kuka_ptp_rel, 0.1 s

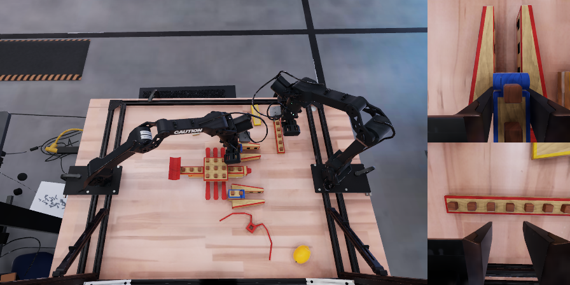R joints -51 93 64 -60 0 -52, 217 -286 91, 1 1 -100, 100 3 1, 32. L joints 14 142 126 -55 6 13, 118 -81 52, -1 -33 -94, -100 0 1, 31. Camera -301 15 1024, 42 0 -91, -1 -100 0

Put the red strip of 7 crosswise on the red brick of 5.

R: PTP_REL {A1 -0.02, A2 0.25, A3 -0.12, A4 0.43, A5 0.00, A6 -0.02}
R: GRIP(31.1)
L: PTP_REL {A1 -0.06, A2 -0.10, A3 -0.15, A4 0.15, A5 -0.03, A6 -0.05}
L: GRIP(0.0)
